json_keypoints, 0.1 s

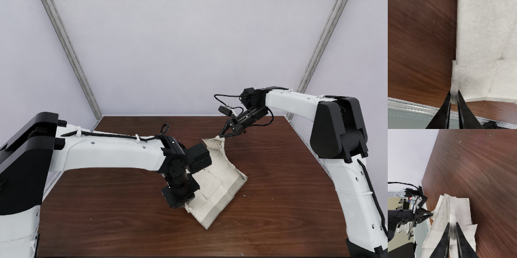R 423 -110 128, -16 78 -60, 55 -43 -71, 11. L 183 36 43, -2 -12 -99, 54 -84 9, 11. Camera -79 6 575, 77 0 -63, 0 -100 0
{"right": {"points": [442.0, -203.9, 200.3, 414.2, -103.3, 139.1, 431.2, -116.5, 117.3]}, "left": {"points": [185.3, 50.2, 161.6, 191.3, 22.6, 44.0, 174.4, 48.8, 41.1]}}

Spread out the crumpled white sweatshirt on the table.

{"right": {"points": [442.0, -203.9, 200.3, 417.1, -105.5, 135.3, 428.2, -114.2, 121.1]}, "left": {"points": [195.7, 43.3, 152.4, 203.6, 13.4, 34.5, 180.8, 48.4, 31.6]}}
